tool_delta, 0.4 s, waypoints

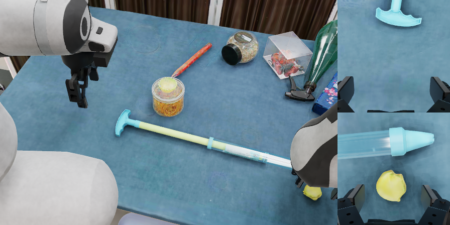R 325 687 352, 0 100 0, 92 0 -40, 64. L -197 610 572, 0 100 0, -15 0 -99, 85. Camera 722, 0 77 64, 100 0 0

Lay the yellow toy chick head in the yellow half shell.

R503498508499500501460 L501499500500500500501
